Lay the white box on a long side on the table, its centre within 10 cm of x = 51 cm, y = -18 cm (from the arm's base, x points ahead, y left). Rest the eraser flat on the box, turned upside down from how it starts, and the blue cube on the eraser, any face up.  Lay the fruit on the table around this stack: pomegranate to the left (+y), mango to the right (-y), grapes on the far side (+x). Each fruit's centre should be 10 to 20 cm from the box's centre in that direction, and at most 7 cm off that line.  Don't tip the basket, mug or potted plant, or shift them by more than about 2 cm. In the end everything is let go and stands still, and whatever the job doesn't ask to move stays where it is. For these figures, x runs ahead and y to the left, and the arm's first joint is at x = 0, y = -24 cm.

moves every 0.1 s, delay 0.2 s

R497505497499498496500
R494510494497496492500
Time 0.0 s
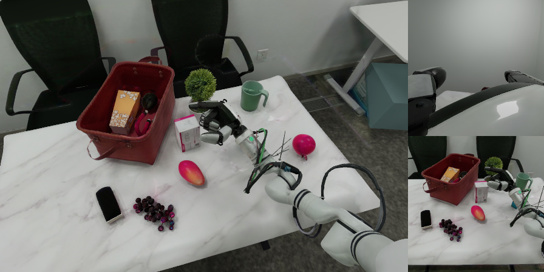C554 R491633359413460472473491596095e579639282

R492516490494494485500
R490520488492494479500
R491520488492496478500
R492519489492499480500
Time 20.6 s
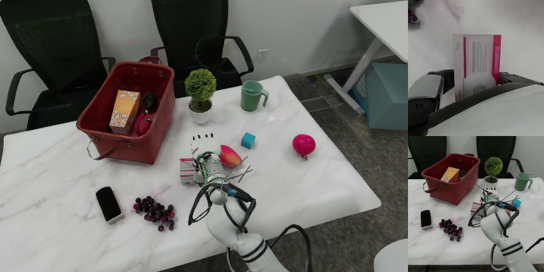C554 R491679344478598502495497600055e539644248

hold
hold
R500495498
R501490497499501500490
R501491486498506500490
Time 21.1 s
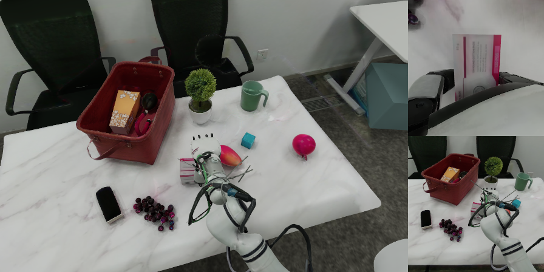C554 R491678344478598502495497600055e539644248

R500494475497510500490
R494500475498509501490e495497487
R494503484502507502490e505502495
R501508495503503499490
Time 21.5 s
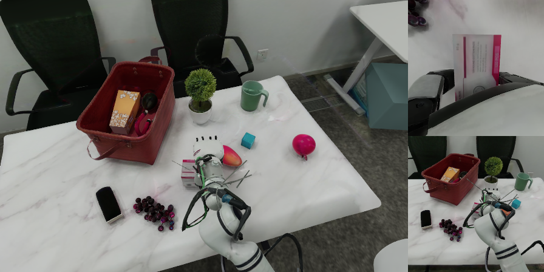C554 R492675339478598503505498600055e536642244

R502514497
R501509499
R501502500e504503506
Re503502506
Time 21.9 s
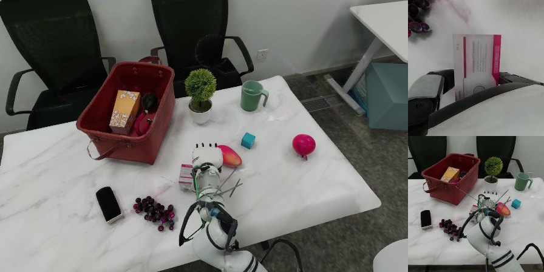C554 R492678336478597506510496599055e537643243

hold
hold
R500499501500501500533
R500499501500500500533
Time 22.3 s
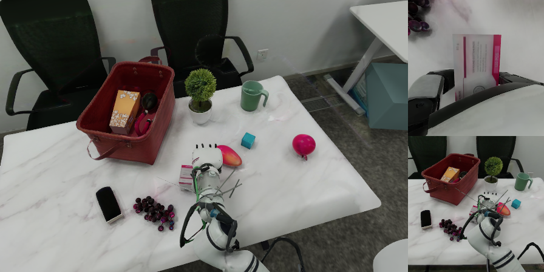C554 R492679336478597506510496599055e539643244

R499499500500500500524
R500500500500500500515
R500501500499500500510e502501505
R500500500499500500507e502501505
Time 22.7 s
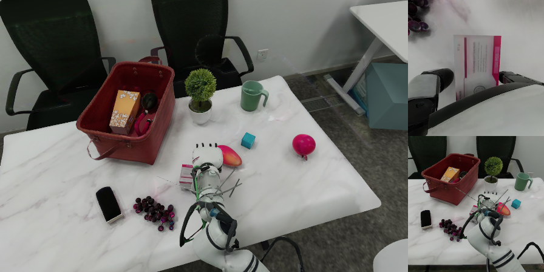C554 R492678336478597506510496599073e538643244

R502499502501500499505
hold
R499501499
hold
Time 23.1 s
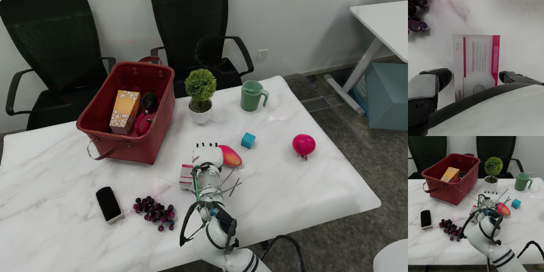C554 R492678336479597506510496599078e539644245

hold
hold
hold
R500488500500500500516
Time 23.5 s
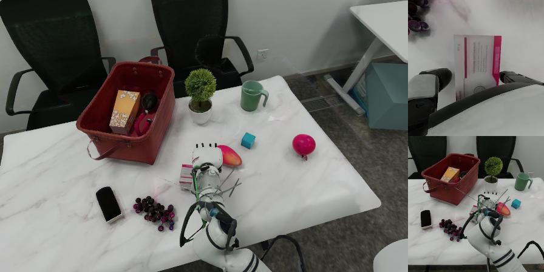C554 R492678336479598506510496599078e539644245

R501477500500500500516
R492470498501501500512
R484471494501502498508e482491512
R466475484500501495506e472483515
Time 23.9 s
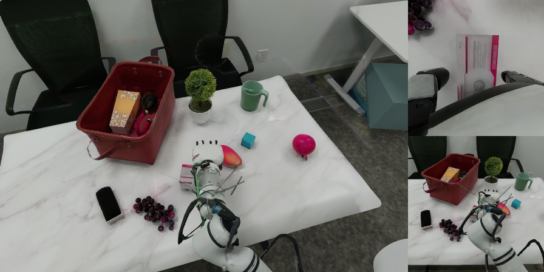C554 R493673336481598506510496599086e536642246

R457476478501501491505
R448484470499499493505
R446491466498498495500e465467508
R451502465498498497500e473471509
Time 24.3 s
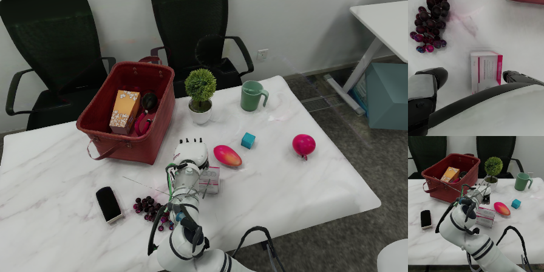C554 R480664330489599508512494599089e525635249

R458507470499499498500
R470518474498499500500
R481522482499498500500
R491523490
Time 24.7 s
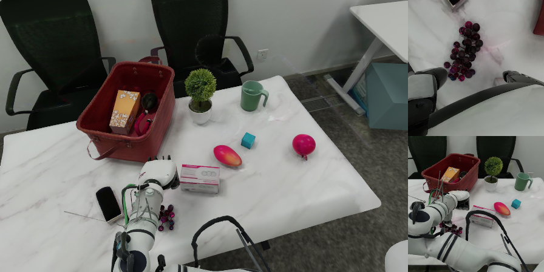C554 R460666316489599503511498599089e515624252

R496521495500499500500
R498511498
R501505499
hold
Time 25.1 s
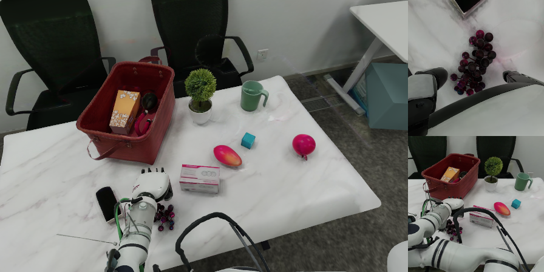C554 R456675311487599502509499600089e514622253

hold
hold
hold
R499512499
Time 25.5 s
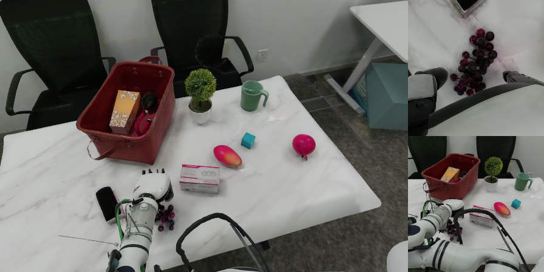C554 R456675311487599502509499600089e514623253

R499523498
R503527498
R504525499
R503519500
R503515500e500500506
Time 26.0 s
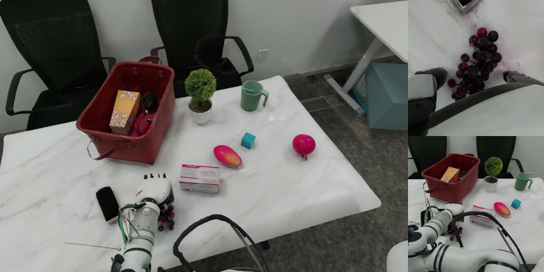C554 R456683311486599502509499600089e514623252

R501506501e501500506
R502497506
R501499502
hold
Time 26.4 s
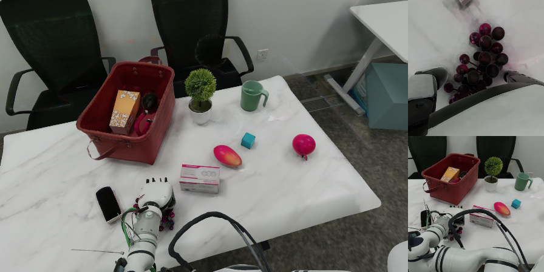C554 R457688311487599501509500600089e514622254

hold
hold
hold
hold
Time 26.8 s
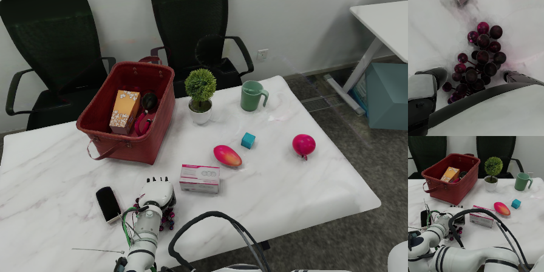C554 R457688311488599502509499600089e514622254

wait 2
R501500500499500500460
R500500500499500500460
R501501501500500500460
R501501501500500500460
R500500500500500500460
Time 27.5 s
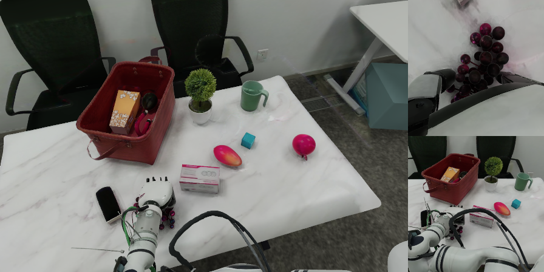C554 R457688311487599501509500600061e514622254

R500500500500500500460
R500500500500500500460
hold
hold
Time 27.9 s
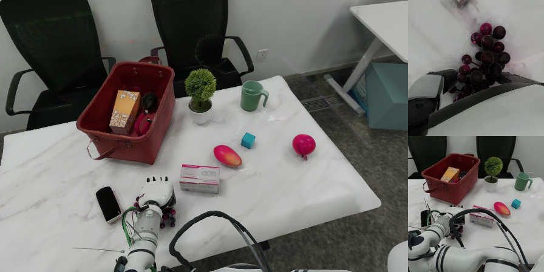C554 R457688311487599501509500600057e514623254

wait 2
R501492501
R502483503
R506467510500500500490
R511455516500501499490
R517451528500502499490
R522454535500501498490e507497536
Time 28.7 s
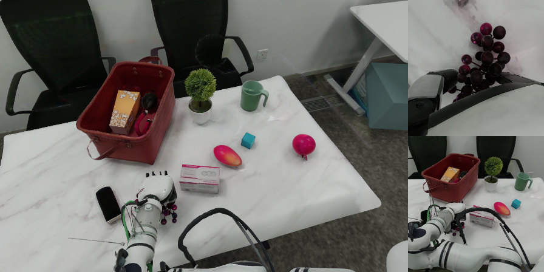C554 R460679313491600501507500600057e516625257

R527461545501501497490e510496543
R532465555503501495490
R531476557502500497490
R530484558501499498490
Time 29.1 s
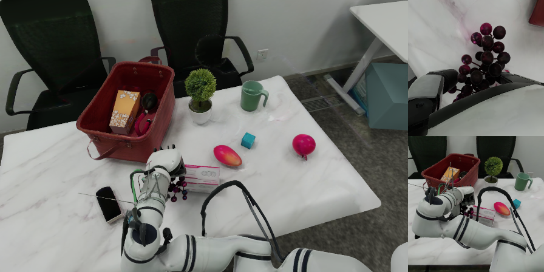C554 R469664326499600499506501600057e519625269

R527494561501499499490
R523501563502499501490
R515515557502497504490
R509526552502496507490
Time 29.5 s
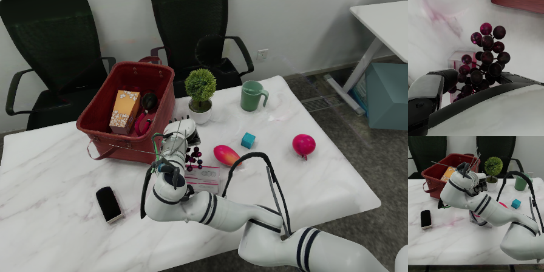C554 R480660349501600498504502600057e527624281

R504536537501496507490
R502540527500497506490
R499540514500498504490
R500537508500499502490
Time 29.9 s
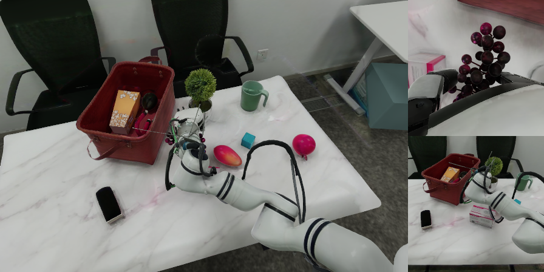C554 R481670367491600500499500600057e535626288

R499532501
R500526499
R498518498
R499513498
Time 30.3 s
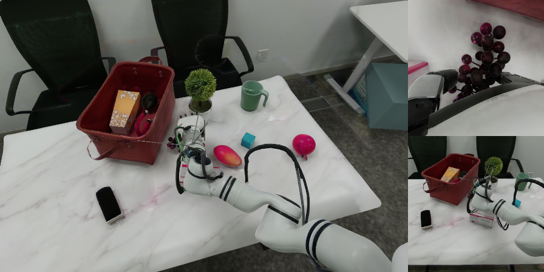C554 R481684370487599500498499600057e537628287

R499507499
R499502499
hold
hold
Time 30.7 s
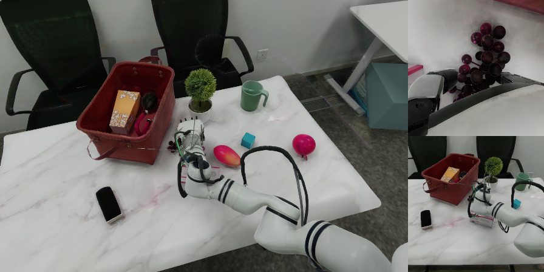C554 R481688370488599500497500600057e536628287

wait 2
R500500500500500500536
R500500500500500500536
R500500500500500500528
R500500500500500500517
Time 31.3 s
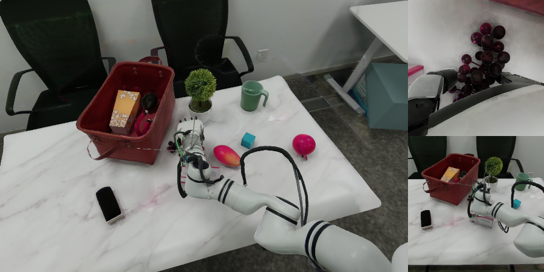C554 R480688369487599500497500600064e536628287

R500500500500500500510
R500500500500500500507
R500500500500500500506
R500500500500500500505
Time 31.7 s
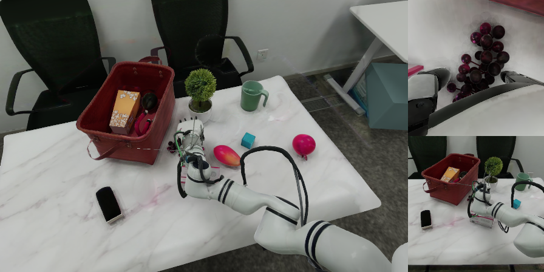C554 R480688369488599500497500600082e536628287

R500486500
R500473500
R507461503502500499500
R515457502504500497500
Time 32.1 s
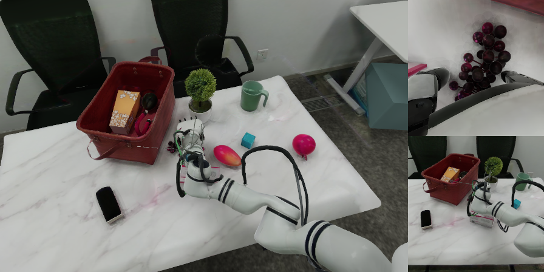C554 R481685369489599499496501600084e537629287

R534462502508499492500
R550471499509498487500
R562484498509498485500
R565491498510497485500
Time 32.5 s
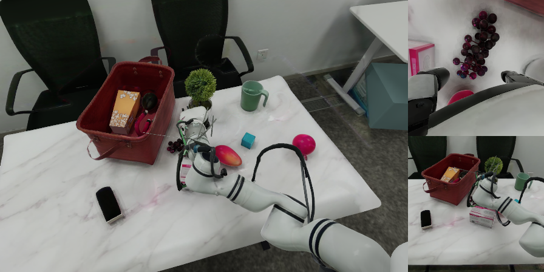C554 R490669369499600507493493600084e543631288

R569498498509495485500
R569501498508494486500
R571503500507494486500
R570505500505493486500
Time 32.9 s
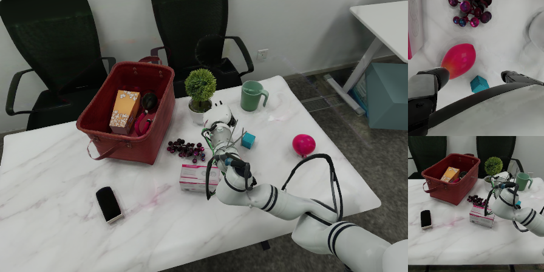C554 R515665369519596521485482597084e563636287

R571506500503492486500
R571506501502492486500
R568506502501493487500
R564507502499493488500
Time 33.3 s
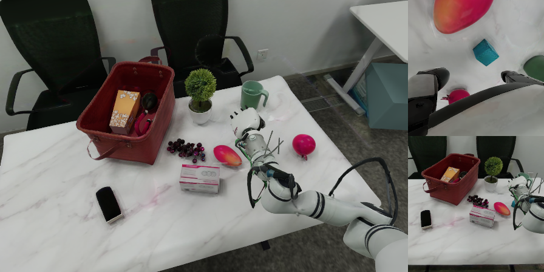C554 R541667369532590529471480594084e590632284

R550505501498494490500
R539504501498496491500
R519502500499498495500
R508501500
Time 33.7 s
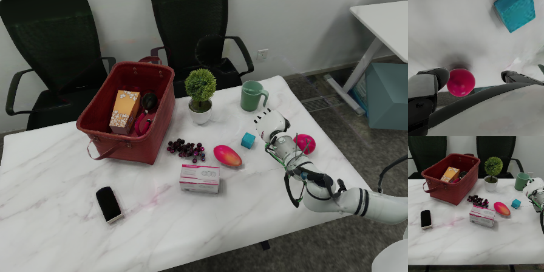C554 R563670369541586531462486591084e610619282

hold
hold
hold
R513502501499498498509
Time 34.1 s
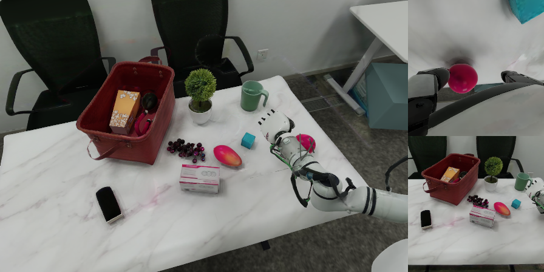C554 R566670369544585531461487591084e613614281

R527504502498497496509
R542507503496497493508
R548509502494496492506
R545510502495496491505
R539513501495496491500
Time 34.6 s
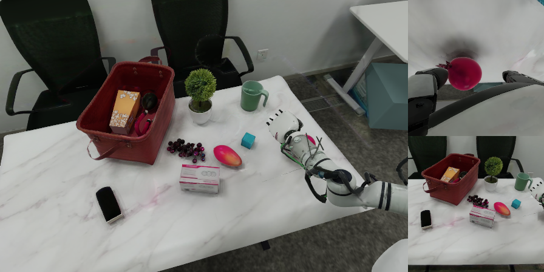C554 R576672370544585529457492590088e618605281

R525518501496498495500
R516519502498499496500
R506517502
R503512502
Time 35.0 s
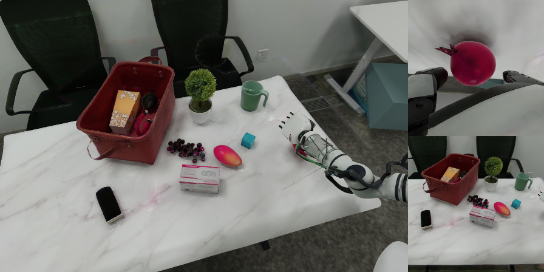C554 R589676372551582527453500588089e620597281

R501506502
R500503500
hold
hold
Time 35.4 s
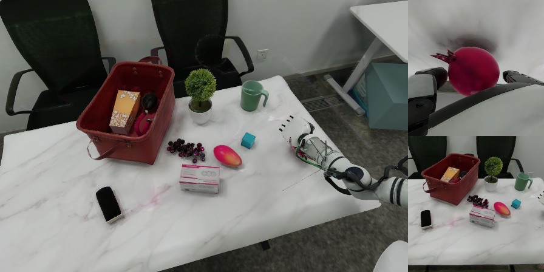C554 R590680372551582527453500588089e620601280

hold
R500500500500501500460
R500500501500501500460
R499499501501500500460
R500499500500500500460
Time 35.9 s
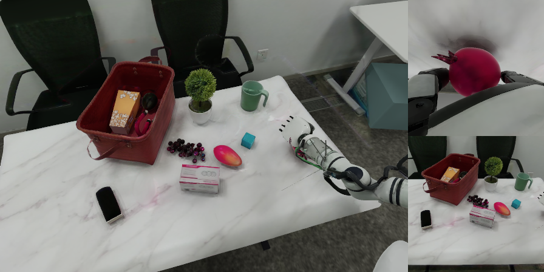C554 R590681372551582526454501589078e620602280

R501501499499500500460
R500500501500500500460
hold
hold
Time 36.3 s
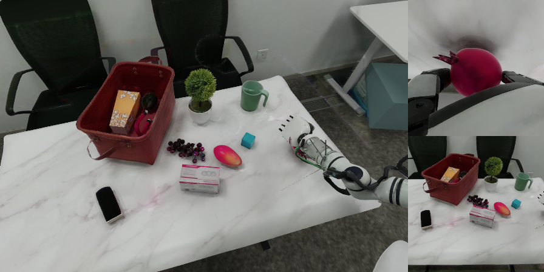C554 R590681372551582526454500589075e620602280

hold
hold
R499491500
R497482500500499500490
R480471498500493499490
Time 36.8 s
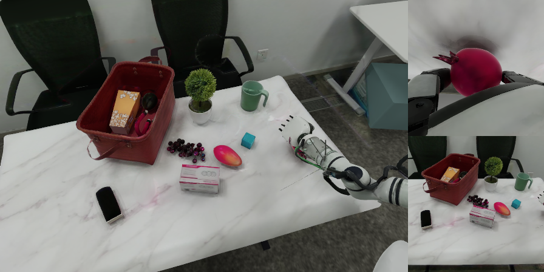C554 R590680372550583526454500589075e619600280

R466468494499488498490
R449472488497483498490
R442476485497480497490
R436481480497479499490
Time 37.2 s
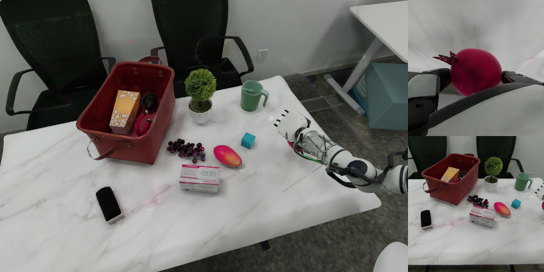C554 R580670371547583529446501584075e618588285

R436482478497479500490
R438487473496479500490
R439490470496479499490
R440492466496479498490e480481516
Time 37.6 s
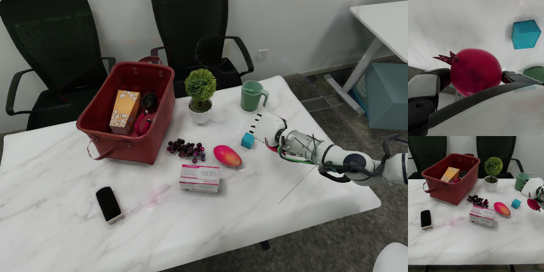C554 R555662363538584538424505565075e614578290

R442495464497479497490
R443496462497479498490
R444496461497479498490
R445497460498480498490
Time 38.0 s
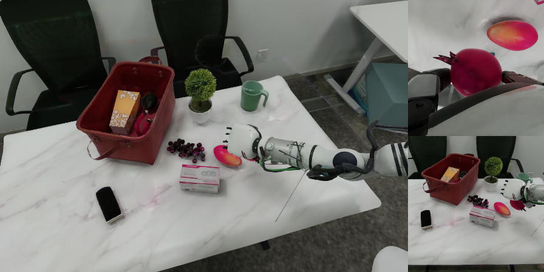C554 R531657351527585545409507541075e607571296

R445497460499480498490
R444499459499481499490
R444500460500481499490
R443504463501482500490
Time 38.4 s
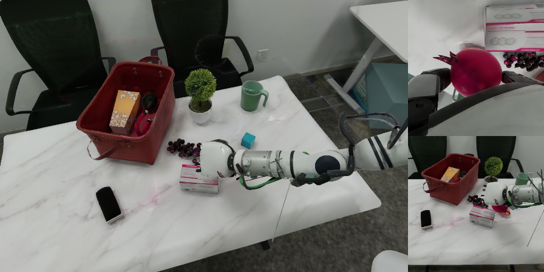C554 R508654337515585550402509515075e595567302

R441506466501484501490
R441515473501488503490
R441521478502490504490
R453534485501494503490
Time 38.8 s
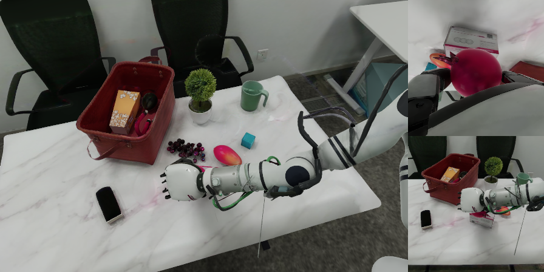C554 R484653324501584554400506492075e579568309

R462542490501496503490
R477546496
R487546498499500500490
R495539500
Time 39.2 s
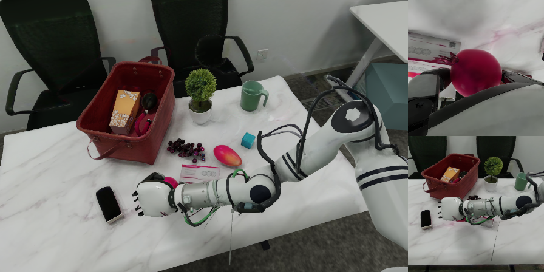C554 R465664319491582557401500484075e563582313

R499533500
R501524500
R501518499
R500510499
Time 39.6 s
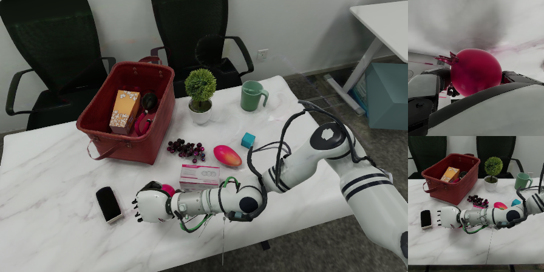C554 R462677320491582557401500484075e560595312

R500504499
hold
hold
hold
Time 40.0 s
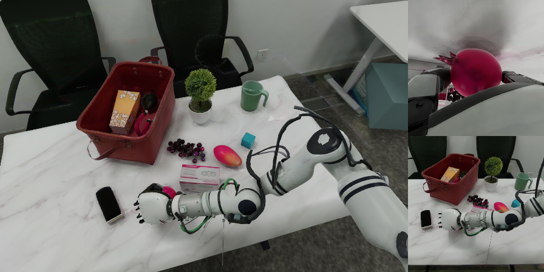C554 R463680320491582556401501484075e560598312

R500500499500500501523
R500500499500500501523
R501501500499501500520
R501500500499500500512
R500499500500499500508
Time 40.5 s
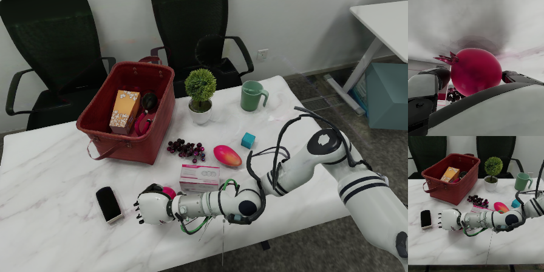C554 R462680320491582556401500484083e560598311

R501500500500500500506
R500501500500500500505
hold
hold
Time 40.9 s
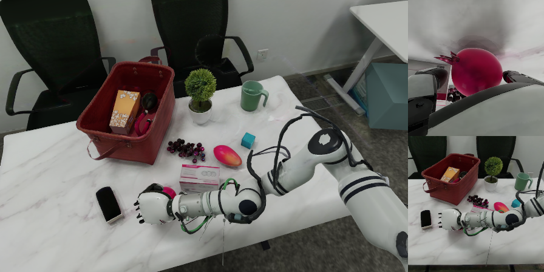C554 R463680320491582556401500484089e560598312

hold
hold
R500487496
R500475493
R485461494506497504500
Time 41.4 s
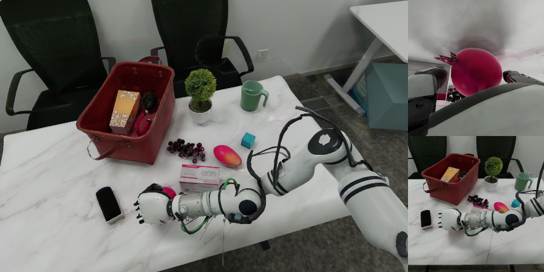C554 R463680319491583556401500484089e560597312

R474455496510495507500
R457462494516491510500
R444470493522488513500
R443492485523487511500
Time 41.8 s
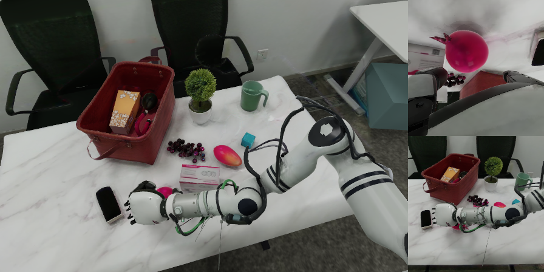C554 R456666318483576563402496479089e556591312

R447510480522487509500
R457530476518489504500
R467543478515493501500
R478539483510495499500
